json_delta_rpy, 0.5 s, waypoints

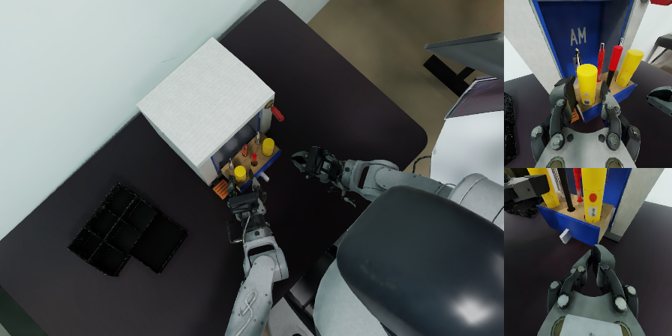R 359 -141 107, 85 41 -34, 44 -90 1, 0. L 419 1 168, 87 -49 -7, -49 -87 0, 41. Camera 253 126 1334, 14 -13 -98, -70 -71 0

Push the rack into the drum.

{"right": {"position": {"x": 6.5, "y": 10.8, "z": -0.1}, "rotation": {"roll": 0.0, "pitch": -0.1, "yaw": -0.1}}, "left": {"position": {"x": -28.1, "y": 33.7, "z": -6.2}, "rotation": {"roll": -2.6, "pitch": 6.2, "yaw": 1.3}, "grip": 0.33}}
